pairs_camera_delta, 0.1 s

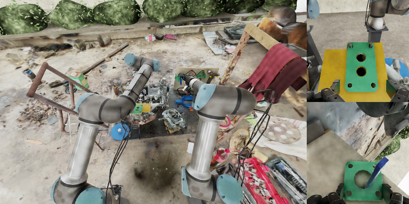R 244 -215 1123, -31 -45 84, -71 -48 -51, 70. L -112 -6 966, 0 100 3, -100 0 4, 82. Camera 924, -2 -63 -77

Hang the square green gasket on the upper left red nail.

R: position x=-1 y=+5 z=-13 rotation rx=-0.1 ry=+0.1 rz=+0.1 grip=-40 | L: grip=-1
